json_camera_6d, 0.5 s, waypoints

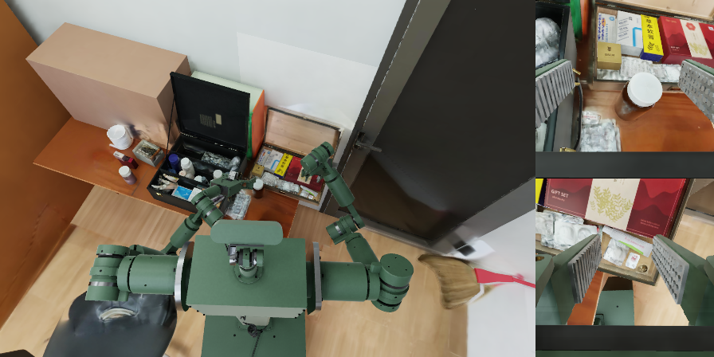R 206 2 1441, -2 31 95, 100 9 -1, 46. L -96 -7 1400, 43 -23 87, 89 25 -38, 85. Camera 1395, 2 -48 -88
{"right": {"position": [0.206, 0.002, 1.441], "rotation": [0.087, -0.945, 0.315, 0.996, 0.089, -0.006], "gripper": 0.046}, "left": {"position": [-0.096, -0.007, 1.400], "rotation": [0.134, -0.940, -0.313, 0.890, 0.253, -0.378], "gripper": 0.085}}

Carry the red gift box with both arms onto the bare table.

{"right": {"position": [0.305, -0.004, 1.481], "rotation": [0.350, -0.858, 0.375, 0.937, 0.314, -0.155], "gripper": 0.040}, "left": {"position": [0.031, -0.039, 1.448], "rotation": [0.127, -0.916, -0.381, 0.861, 0.293, -0.415], "gripper": 0.085}}
